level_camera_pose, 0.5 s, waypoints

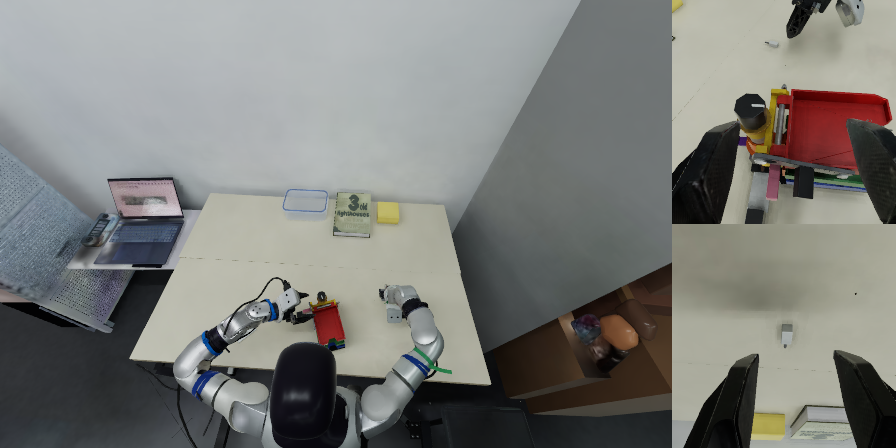R 172 957 424, 2 90 44, -100 3 -2, 40. L -100 827 330, 80 49 34, 36 6 -93, 59. Camera 1021, -2 79 62, 100 2 0
R543739356502590544400503498040 L475707333580549534536506407059

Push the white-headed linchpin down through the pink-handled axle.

R544743361503586551400501505039 L476708334580550533538500408060
